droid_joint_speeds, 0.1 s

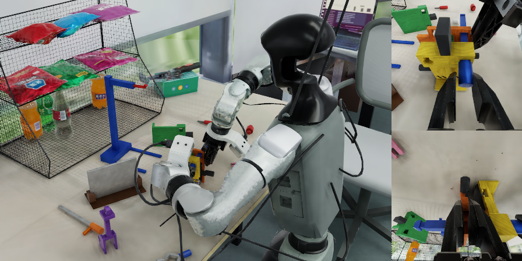R joints -97 -42 86 -21 -22 -11 73, 243 -11 76, 28 6 -96, -22 97 -1, 8. L joints -28 72 -31 -18 -49 14 -43, 246 70 87, 19 -84 -51, -97 -23 1, 17. Camera -261 819 710, 48 -73 -49, -84 -55 0

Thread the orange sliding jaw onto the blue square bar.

[0.00, 0.08, 0.00, 0.02, 0.00, 0.06, 0.02, 1.00, 0.00, 0.00, 0.00, 0.00, 0.00, 0.00, 0.00, 1.00]
